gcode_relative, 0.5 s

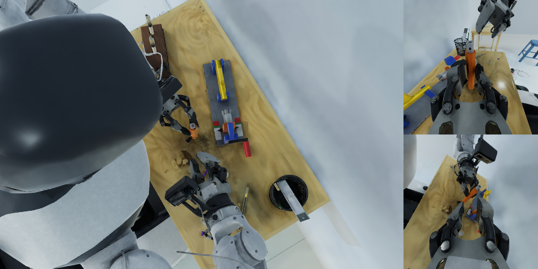R 217 -78 181, 12 94 -32, 85 7 52, 28. L 244 2 120, 26 -97 0, -97 -26 -1, 18. Camera 155 -197 1359, 8 14 -99, 86 -51 0

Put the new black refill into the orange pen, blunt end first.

T1 G91 G1 X5.9 Y-27.6 Z-15.6 A-15.9 B-11.7 C24.5 S27.8
T2 G91 G1 X0.0 Y-0.3 Z0.1 A0.0 B0.0 C0.0 S0.0
